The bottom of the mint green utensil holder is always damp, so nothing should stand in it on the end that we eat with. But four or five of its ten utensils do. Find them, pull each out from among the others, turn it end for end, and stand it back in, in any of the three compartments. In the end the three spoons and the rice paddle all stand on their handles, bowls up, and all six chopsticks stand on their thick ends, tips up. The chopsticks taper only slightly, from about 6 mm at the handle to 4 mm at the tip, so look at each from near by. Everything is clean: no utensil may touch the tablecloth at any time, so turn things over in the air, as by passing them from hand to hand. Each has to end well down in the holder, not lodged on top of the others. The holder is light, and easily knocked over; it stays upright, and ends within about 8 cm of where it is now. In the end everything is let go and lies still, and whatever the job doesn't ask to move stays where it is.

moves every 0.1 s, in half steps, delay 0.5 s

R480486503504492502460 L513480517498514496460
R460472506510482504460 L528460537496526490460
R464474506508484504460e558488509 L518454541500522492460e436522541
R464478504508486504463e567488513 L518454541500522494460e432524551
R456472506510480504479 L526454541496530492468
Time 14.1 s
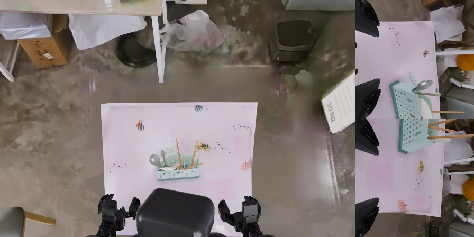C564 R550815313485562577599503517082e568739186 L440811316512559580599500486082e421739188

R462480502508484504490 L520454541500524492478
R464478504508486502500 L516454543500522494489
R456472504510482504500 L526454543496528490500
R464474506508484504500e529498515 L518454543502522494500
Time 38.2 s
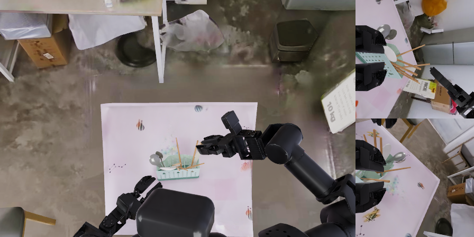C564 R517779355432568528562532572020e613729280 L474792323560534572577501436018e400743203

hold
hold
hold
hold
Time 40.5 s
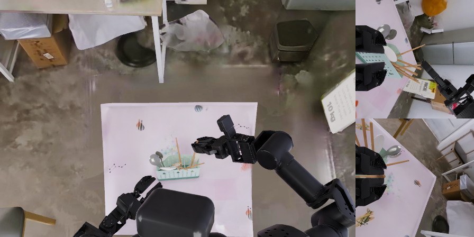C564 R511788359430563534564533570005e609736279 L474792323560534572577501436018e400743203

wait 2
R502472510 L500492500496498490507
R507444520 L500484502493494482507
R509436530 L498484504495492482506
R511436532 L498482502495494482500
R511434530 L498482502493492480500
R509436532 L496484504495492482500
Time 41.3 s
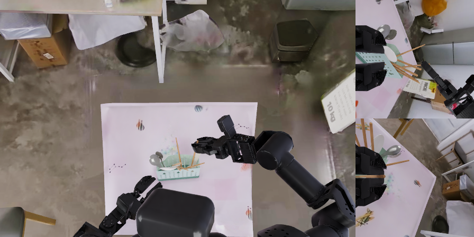C564 R511787358430564532563534570005e609735280 L474792323561534572577498436020e400743202

R509436530 L498482502495494480500
R509432530 L498482502493492480500
R509436530 L498486502495492482500
R507434524500504502496e489488523 L498484502495494482500
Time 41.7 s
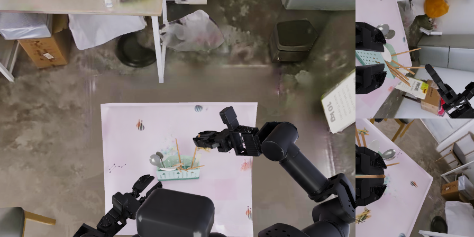C564 R513774363430564532563534570005e609732284 L473788323561529574579485441025e403743200

R507430516498506506496e493486520 L496484502493494480500
R507428518500504506496 L496484504495492482500
R508430508498508508496 L498484502495492484500
R504426498495512514496 L500484502493494482500
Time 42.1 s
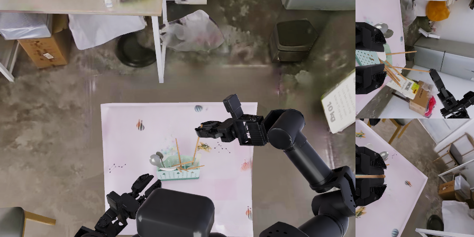C564 R514762368430564533563533570005e608728289 L473784324560523576579472446025e406743198

R506424494495512514496 L498482502493494480500
R506454502498508508496 L498488502497496488500
R506466496497512514496 L498486502497494486500
R505464482489520525496 L498478504493492476500
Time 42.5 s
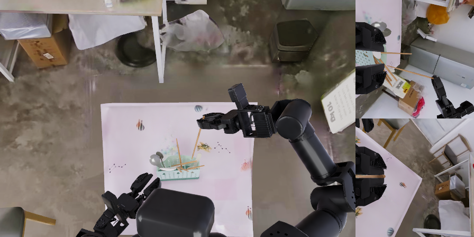C564 R515749368428561533564538567005e608724292 L472781324559519578578461451025e408743196

R507478476487522527496 L498476502491490472500
R505496474487520527496 L498474504493490472500
R503512470485520527496 L498474504493488472500
R503516470485520529496 L498474502491490472500e502494494
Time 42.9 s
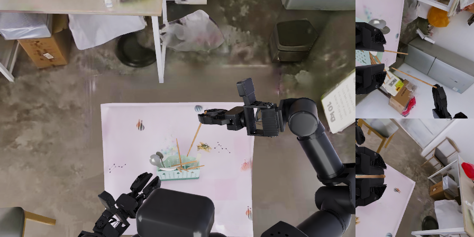C564 R515738367425555537564548560005e611723288 L472779325558515580574451455025e411743195

R503524470485520529496 L498474502491490472500e494492496
R503528470485522529496 L498476502493490472500
R503530468483520529496 L500476502493490472500
R502532466483520529496 L498474504491490472500
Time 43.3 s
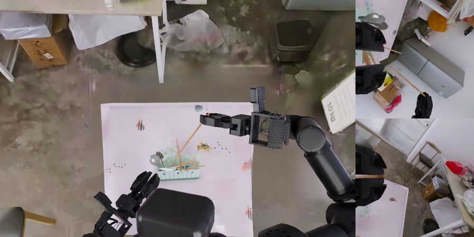C564 R516735362421543544561566544005e617725275 L471773326554508584566434464025e414743193

R505530470485522529496 L498474504491490472500e496494498
R503530470485520529496 L498474502493490472500e490494498
R503530470485520529496 L502476500493490472500
R505528472485522529496 L500476502491490470500
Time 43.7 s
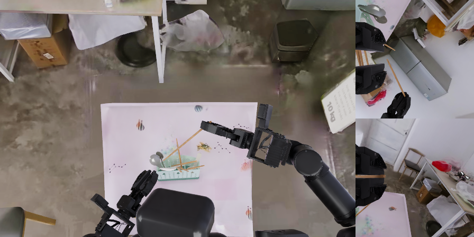C564 R516740357420531552550582528005e620728260 L471769326549503587554420473025e415742192

R505526472483522531496 L498474504491490470500e502496496
R505526472485520531496 L498474504493490472500e496496500
R503526474487518527496 L502476502493492474500
R503524478487516523496 L502482500493492478500
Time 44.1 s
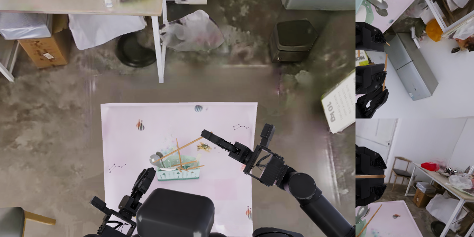C564 R517746351424521561535593513005e618734244 L470763327543500590539410481025e416741191

R501518482489514519496 L498484502495494482500
R502512490494508510496 L500490502498496490500e482500507
R500508492496506508496 L500492502498496492500e476502509
R502508492496508508496 L504490500498498490500
